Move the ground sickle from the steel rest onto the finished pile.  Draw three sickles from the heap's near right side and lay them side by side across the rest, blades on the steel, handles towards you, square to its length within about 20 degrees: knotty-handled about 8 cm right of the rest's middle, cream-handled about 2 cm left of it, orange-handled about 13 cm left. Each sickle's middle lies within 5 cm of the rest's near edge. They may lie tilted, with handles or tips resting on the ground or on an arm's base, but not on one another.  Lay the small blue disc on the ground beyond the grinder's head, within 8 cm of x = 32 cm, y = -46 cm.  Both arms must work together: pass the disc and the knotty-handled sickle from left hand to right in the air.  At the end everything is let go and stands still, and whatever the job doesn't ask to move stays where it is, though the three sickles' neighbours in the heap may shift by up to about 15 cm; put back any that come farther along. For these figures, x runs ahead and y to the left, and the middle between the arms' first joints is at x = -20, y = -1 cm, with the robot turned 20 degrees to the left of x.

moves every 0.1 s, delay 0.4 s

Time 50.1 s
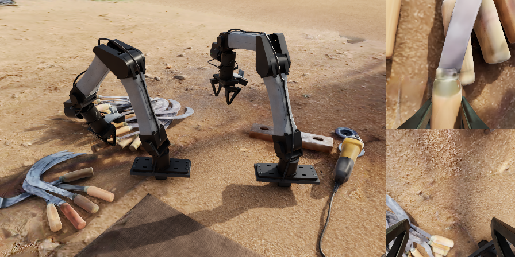C533 R533634516493600494546498411097 L421664475526594521576493435028

L578489495499528488490
L571492494499526485490
L578493495500526482490
L573497493499524480490
L584495496501524477490
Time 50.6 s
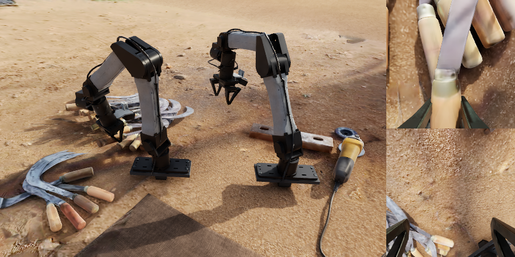C533 R533634516493600494546498411097 L428658475515597518571503429029

L574495493500522478490
L578492494502520477490
L579489497503517477490
L583486500504514476490
L573484504505507480490
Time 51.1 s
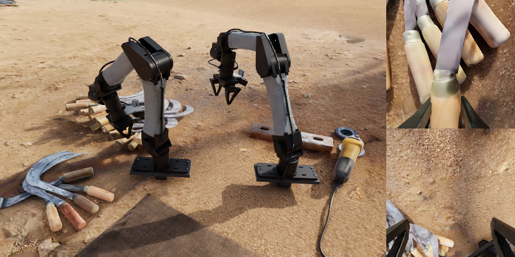C533 R533634516493600494546498411097 L438657479518597519563503423029

L558482512508500484490
L553484516508495488490
L552486518507493489490
L551489519505491491490
L548491520504489493490
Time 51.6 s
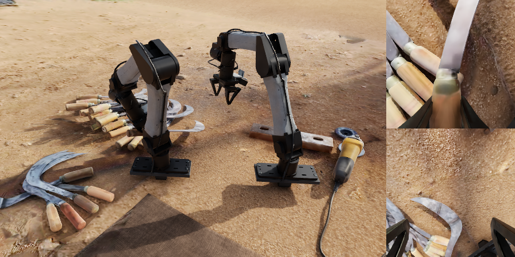C533 R533634516493600494546498411097 L460655480536592516549496413028

L545493521504487495490
L544494521503485496490
L539495521502485497490
L531496521503485499490
L523497521503486500490
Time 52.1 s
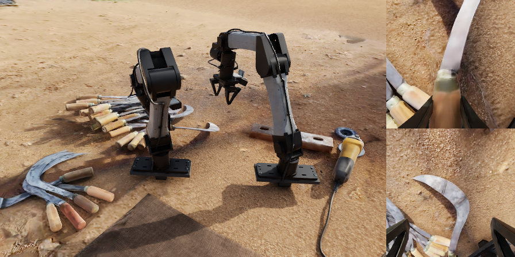C533 R533634516493600494546498411097 L479652484539590519551496414028

L512497518504488500490
L509497517504489500490
L508497516505491501490
L509497517505492501490
L508497517505494501490
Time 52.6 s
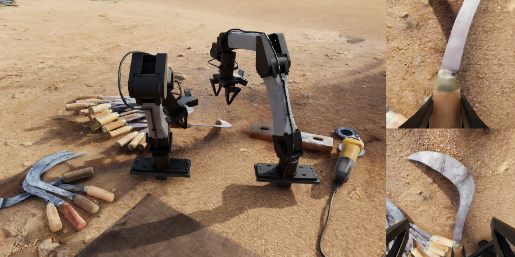C533 R533634516493600494546498411097 L493651488539590521559493419028

L507497516505494501490
L507496516506495501490
L507495516506495501490
L507495516506495501490
L505495516506496501490
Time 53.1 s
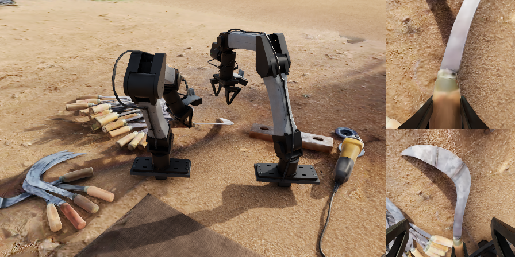C533 R533634516493600494546498411097 L497652489537590522562493422028

L502494515506497501490
L500493514506497501490
L500493514506497501490
L500493514506497501490
L500493514506497501490
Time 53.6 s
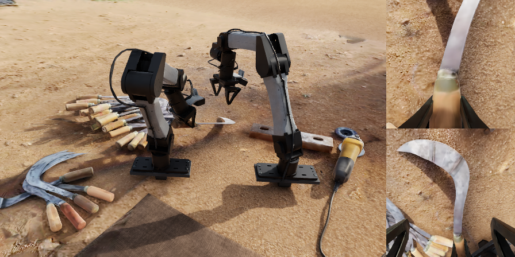C533 R533634516493600494546498411097 L499652490536591523564494424028

L499493513506498500490
L499493512505498500490
L501493511505499499490
L503493509505500499490
L504494507504501498490
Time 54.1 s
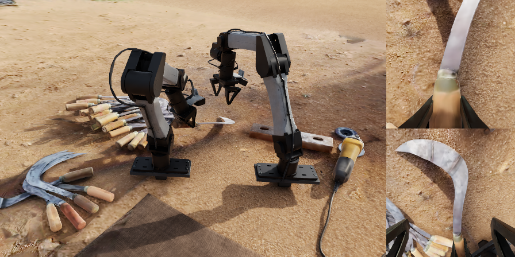C533 R533634516493600494546498411097 L499652490534591524565495425028

L504495506503502498490
L503495504503502498490
L503497501502502498490
L503499498
L503500497
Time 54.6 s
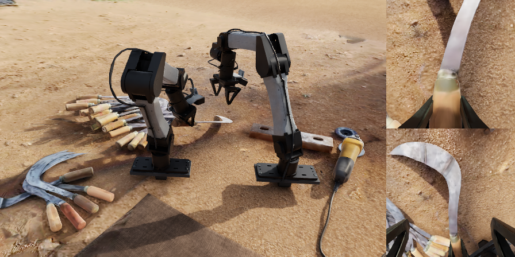C533 R533634516493600494546498411097 L498651493533590528567498426028

L502501496
L502501496
L501502496
L501503496
L500503496
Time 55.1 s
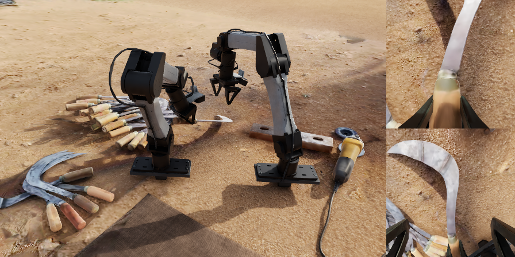C533 R533634516493600494546498411097 L499650494534589530567499426028

L500503496
L499503496
L499504496
L499503496
L499503496500500499490
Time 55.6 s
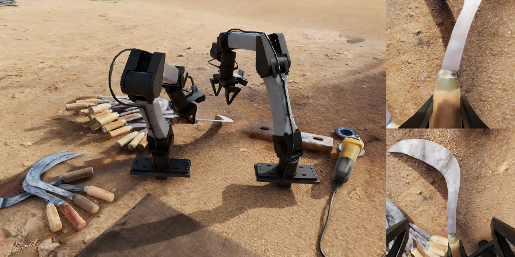C533 R533634516493600494546498411097 L499650494535589530566499425028

L500503497501500497490
L500502498505500494490
L501500501509500491490
L502497504512500489490
L504493509515500488490
L505490513517500487490
L506488515518500487490
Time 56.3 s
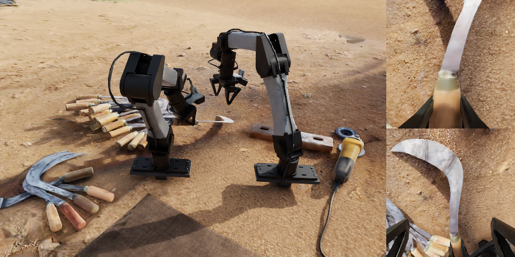C533 R533634516493600494546498411097 L499652491539587531566498425028

L506485517520501486490
L507482519522501485490
L506481519519501489490
L506481518515501493490
L505481518511501496490
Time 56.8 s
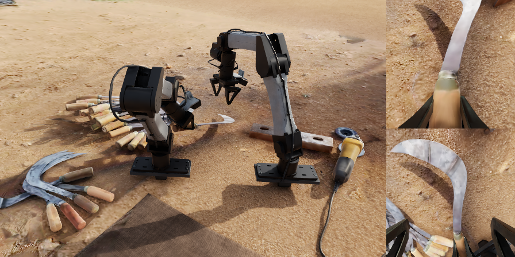C533 R533634516493600494546498411097 L499654490550576541566497425028

L503483516509500497490
L502486514508500497490
L502487513507500498490
L502488512507500498490
L501491510505499499490
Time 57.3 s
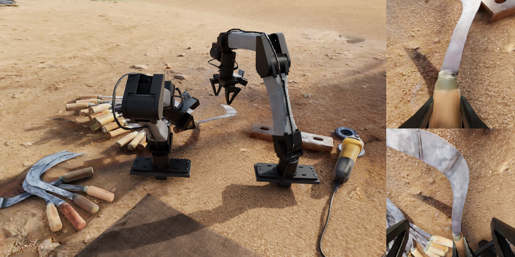C533 R533634516493600494546498411097 L500653491556568548566499425028

L500493507503499499490
L500496504
L500497502
L499498502
L499498502
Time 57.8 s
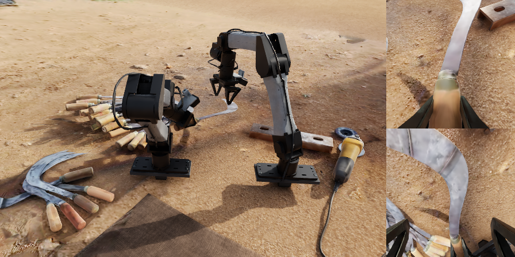C533 R533634516493600494546498411097 L501650494557564552565503424028

L499498502
L500497501
L500498501
hold
hold
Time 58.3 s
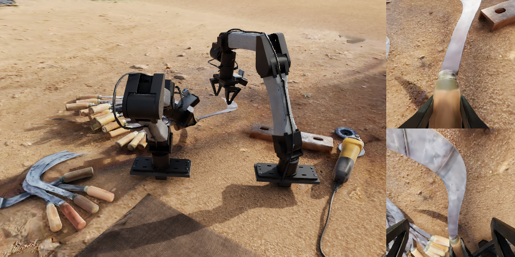C533 R533634516493600494546498411097 L501650494557564552566502425028

hold
R496504498498500500488
R491508496497501500488
R483515491493501500471
R475523487489502500477
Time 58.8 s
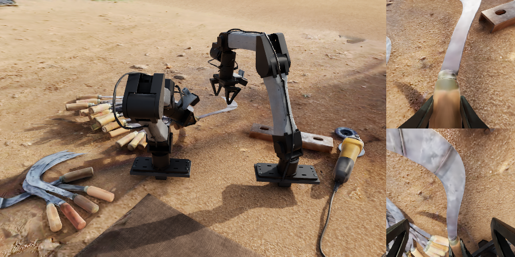C533 R533634516493600494546498411098 L501650495557563552566503425028

R474529485488502500475
R478532483487503500487
R485528485490503500492
R489527488492503500500
R492529489494502499500
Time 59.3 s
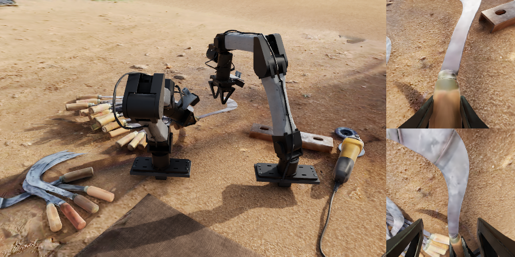C533 R527637514492599490547495412058 L501650495557563552566503425028

R492531490495502499500
R494526492495501499500
R495519494496501499500
R497514496496501499500
R498513495496501499500
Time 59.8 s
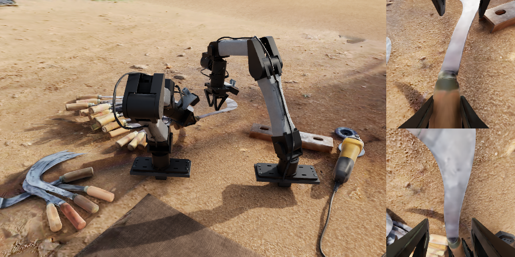C533 R523644511492599485545490411051 L501650495557563552566503425028

R499513494496501499500
R499513494496501499500
R500512494496501498500
R499509495497501499500
R500504497498500499460
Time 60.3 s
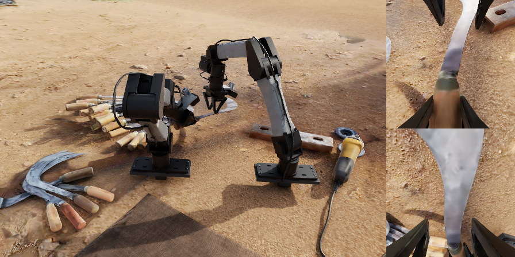C533 R522645511491599485545491411051 L501650495557563552566503425028

R500500499499500500460
R501499500500500500468
R500499501500500500476
R500499501500500500476
R500499501500500500476
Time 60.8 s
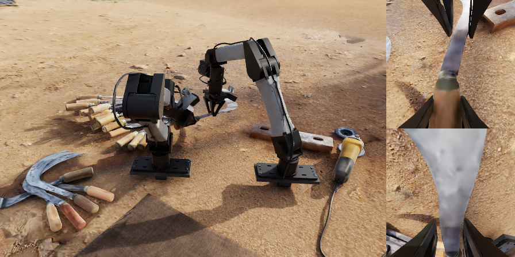C533 R522649509492598481544486411024 L501650495557563552566503425028

L500500500500501500525
L500500500500500500525
R500498501 L500500500500500500522
R500495502 L498507496497499502500
R500493502 L497512494495499502500
R500493502 L496512494494499502500
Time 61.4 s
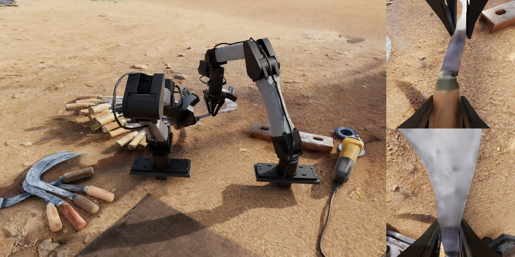C533 R522650509493598480544485411024 L502647496559560554565504424051

R500494501 L494507491494499502500
R500494500 L492499490495499502500
R500495500 L487485488497499502500
R501496500 L484474487
R507494502 L477479486496499503500
